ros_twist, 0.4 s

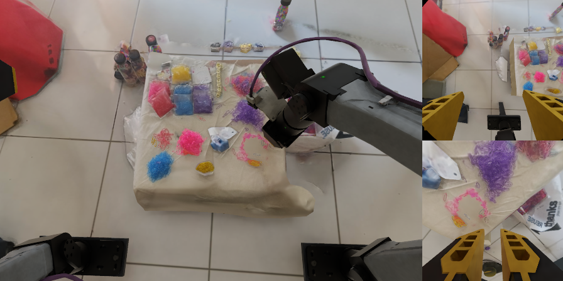R 291 -149 66, 11 2 -99, 70 -71 6, 21. L 274 356 313, 50 2 -87, 0 -100 -2, 93. Camera 89 1 610, 31 2 -95, 2 -100 -1

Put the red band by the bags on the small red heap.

right_twist: {linear: {x: -0.001, y: 0.004, z: -0.033}, angular: {x: -0.03, y: 0.06, z: 0.03}}
right_gripper: {position: 0.020}
left_twist: {linear: {x: 0.000, y: 0.000, z: 0.000}, angular: {x: 0.00, y: 0.00, z: 0.00}}
left_gripper: {position: 0.093}
